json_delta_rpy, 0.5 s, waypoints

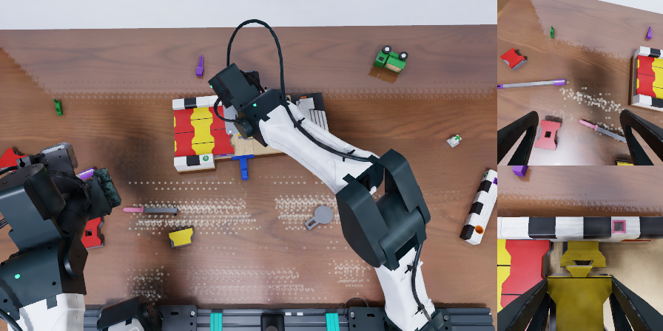R 450 52 82, 52 8 -85, 13 -99 -1, 52. L 245 339 212, 68 25 -69, 33 -94 -1, 80. Camera 54 30 794, 35 2 -93, 0 -100 -2

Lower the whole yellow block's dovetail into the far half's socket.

{"right": {"position": {"x": 1.3, "y": 0.3, "z": -7.4}, "rotation": {"roll": -0.3, "pitch": 0.5, "yaw": -0.5}, "grip": 0.12}, "left": {"position": {"x": -0.1, "y": -0.2, "z": -0.1}}}
